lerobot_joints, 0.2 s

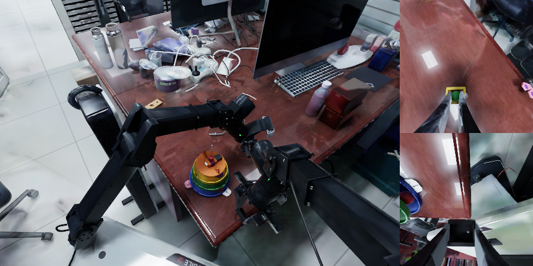R joints 34 94 70 -67 -19 73, 199 -93 72, -22 25 -94, -63 -77 -6, 36. L joints -34 135 116 -33 21 28, 462 -83 45, 24 -61 -76, -93 -37 0, 14. Camera -43 -61 654, 61 24 -75, 36 -93 0
{"right_j1.pos": 34.2, "right_j2.pos": 94.1, "right_j3.pos": 70.1, "right_j4.pos": -67.1, "right_j5.pos": -18.7, "right_j6.pos": 73.3, "right_grip.pos": 41, "left_j1.pos": -33.9, "left_j2.pos": 135.2, "left_j3.pos": 115.8, "left_j4.pos": -32.9, "left_j5.pos": 20.9, "left_j6.pos": 28.2, "left_grip.pos": 16}

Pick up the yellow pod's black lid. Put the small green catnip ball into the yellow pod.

{"right_j1.pos": 34.2, "right_j2.pos": 94.1, "right_j3.pos": 70.1, "right_j4.pos": -67.1, "right_j5.pos": -18.7, "right_j6.pos": 73.3, "right_grip.pos": 0, "left_j1.pos": -33.9, "left_j2.pos": 135.3, "left_j3.pos": 115.7, "left_j4.pos": -32.7, "left_j5.pos": 20.9, "left_j6.pos": 28.2, "left_grip.pos": 30}
